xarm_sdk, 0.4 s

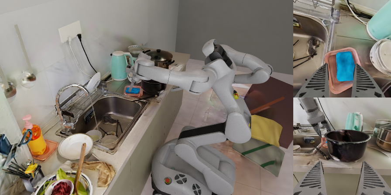R 278 -255 75, 92 2 -38, 3 -100 1, 119. L 592 -117 75, 40 -20 -89, 6 -97 24, 81. Camera -83 1236 1000, 31 -77 -56, -93 -37 0
right.set_servo_cartesian([277.6, -254.7, 74.8, 179.1, -67.7, 2.3])
right.set_gripper_position(841)
left.set_servo_cartesian([592.2, -117.1, 74.9, 164.9, -22.3, 9.1])
left.set_gripper_position(572)

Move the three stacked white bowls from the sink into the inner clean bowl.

right.set_gripper_position(840)
left.set_servo_cartesian([605.0, -21.9, 75.9, 161.9, -23.9, 13.3])
left.set_gripper_position(513)
